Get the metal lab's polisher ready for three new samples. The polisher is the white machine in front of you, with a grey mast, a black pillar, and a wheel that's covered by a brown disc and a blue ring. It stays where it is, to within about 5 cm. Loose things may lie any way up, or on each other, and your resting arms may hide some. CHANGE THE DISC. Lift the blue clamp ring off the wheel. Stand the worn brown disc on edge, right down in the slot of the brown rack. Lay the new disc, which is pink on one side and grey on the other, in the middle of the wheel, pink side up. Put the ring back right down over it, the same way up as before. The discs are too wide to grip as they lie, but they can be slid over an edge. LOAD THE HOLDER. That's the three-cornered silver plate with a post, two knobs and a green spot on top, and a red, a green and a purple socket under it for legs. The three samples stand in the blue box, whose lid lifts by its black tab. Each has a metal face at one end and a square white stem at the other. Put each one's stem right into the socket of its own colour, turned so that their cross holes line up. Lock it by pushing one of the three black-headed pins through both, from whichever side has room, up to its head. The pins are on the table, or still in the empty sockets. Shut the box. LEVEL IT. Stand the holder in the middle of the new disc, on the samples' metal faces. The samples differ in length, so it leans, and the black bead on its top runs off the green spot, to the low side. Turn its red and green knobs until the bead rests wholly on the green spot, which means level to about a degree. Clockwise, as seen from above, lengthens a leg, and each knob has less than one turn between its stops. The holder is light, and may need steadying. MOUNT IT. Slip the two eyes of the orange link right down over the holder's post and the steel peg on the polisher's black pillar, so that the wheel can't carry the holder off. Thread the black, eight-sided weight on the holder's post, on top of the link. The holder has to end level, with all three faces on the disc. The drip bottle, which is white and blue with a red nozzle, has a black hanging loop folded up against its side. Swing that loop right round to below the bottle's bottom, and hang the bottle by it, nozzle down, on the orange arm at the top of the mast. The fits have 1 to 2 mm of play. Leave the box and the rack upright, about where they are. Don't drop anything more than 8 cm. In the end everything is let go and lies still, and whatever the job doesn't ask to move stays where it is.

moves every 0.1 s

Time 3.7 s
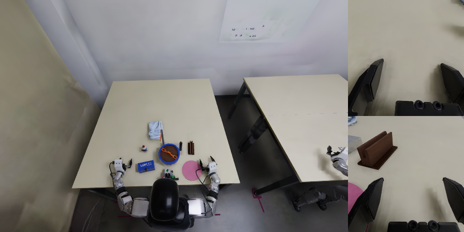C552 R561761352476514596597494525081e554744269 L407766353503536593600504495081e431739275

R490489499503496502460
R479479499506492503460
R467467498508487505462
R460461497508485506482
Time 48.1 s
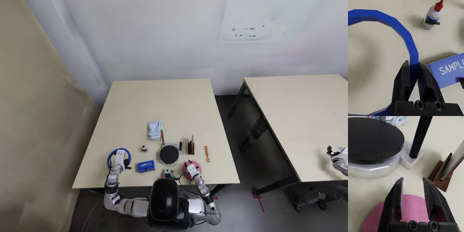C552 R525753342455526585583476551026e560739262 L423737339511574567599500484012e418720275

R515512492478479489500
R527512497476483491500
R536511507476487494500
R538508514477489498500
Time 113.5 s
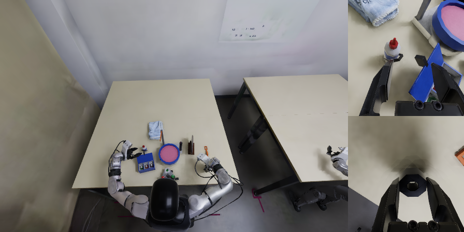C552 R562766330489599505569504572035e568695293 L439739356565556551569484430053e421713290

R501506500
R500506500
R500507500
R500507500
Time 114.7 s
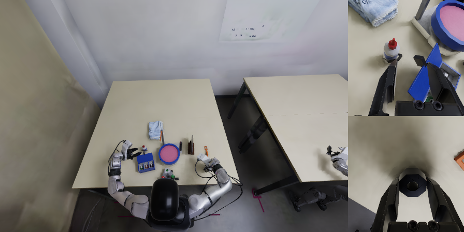C552 R562768331490599507569502573042e568696294 L440737356566558549567484428032e421711290

R500501498499500500515 L521476479492516514479
L524481475490518519500
R500499498 L525495472489519526500
R500498499 L525507472489519530500
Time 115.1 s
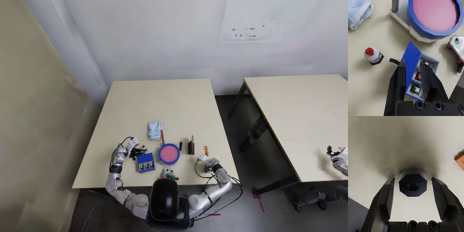C552 R562768331490599507569502573050e568696294 L447729349562572531555490417020e421704292

R501489498 L523527474491518533500
R501481497 L521540477493517533500
R502481497 L518547482494516528500
R502487496 L515545487496515524500
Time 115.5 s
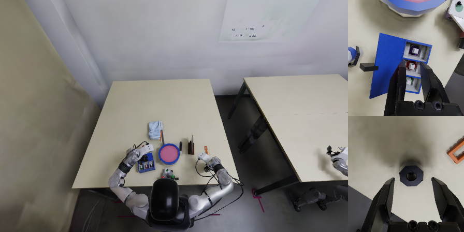C552 R563762331490599507569502572050e569693293 L457742340534594509534497406020e424703296

R501493497 L509534493497510516500
R500495498 L506524496499507511500
R500496498 L503513500500504506500
R500495498 L502507501500503504500e503497504
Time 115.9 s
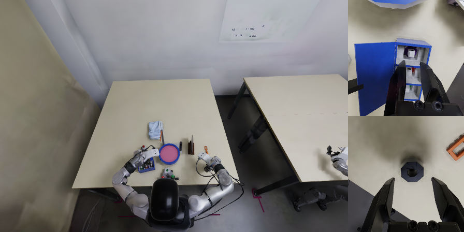C552 R563761331490599507569502572050e569692292 L459750337522597504526498404020e427706299

R501496499 L501506501500502503500e503496503
R500498499 L503506499499502502500
L502505500
L502502501
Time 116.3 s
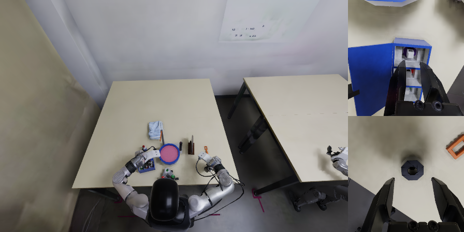C552 R563760330490599506569502572050e569692292 L459752337520598502524497403020e427705300

L502500502
L502499503
L502499503
L502499502
